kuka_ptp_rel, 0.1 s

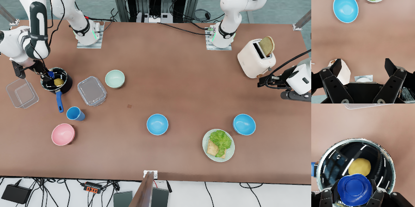R joints 89 24 -105 -150 37 138 13, 392 -662 132, -1 1 -100, -86 -51 0, 58. L joints 6 9 -4 -88 -3 88 5, 565 525 399, -17 -6 -98, -5 -100 7, 89. Camera 868 35 1036, -32 -1 -95, -2 100 0

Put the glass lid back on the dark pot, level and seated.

R: PTP_REL {A1 -0.01, A2 0.05, A3 0.06, A4 0.08, A5 0.01, A6 -0.06, A7 0.18}
R: GRIP(80.4)
